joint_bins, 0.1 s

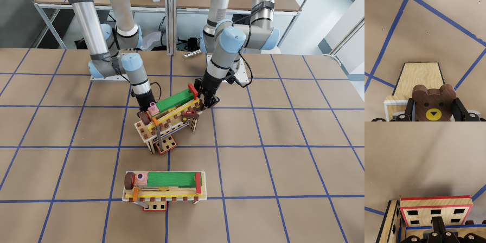R joints 106 -76 135 -177 -83 167, 452 -74 72, 40 23 -88, -51 86 -1, 0. L joints -97 -83 -123 -54 79 -129, 425 137 192, 13 -21 -97, 85 52 0, 50. Camera 869 24 809, -50 5 -87, 2 100 4

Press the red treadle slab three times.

128 128 128 128 128 128 0 128 128 128 128 128 128 47
